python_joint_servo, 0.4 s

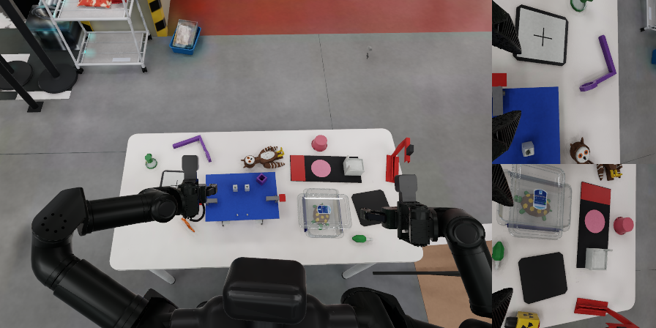R joints 32 -67 -54 -126 -143 72 -67, 344 -400 264, 48 0 -87, 0 -100 0, 95. L joints 55 127 41 -128 139 0 54, 474 188 186, 54 -1 -84, -1 -100 0, 71. Camera 1 41 1280, 45 -2 -89, -3 -100 1
right.servo_j([0.561, -1.175, -0.941, -2.197, -2.490, 1.251, -1.171])
right.gripper.move(0.095)
left.servo_j([0.962, 2.212, 0.712, -2.240, 2.421, 0.005, 0.935])
left.gripper.move(0.071)

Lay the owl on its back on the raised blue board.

left.servo_j([1.108, 2.433, 0.800, -2.091, 2.472, -0.092, 0.927])
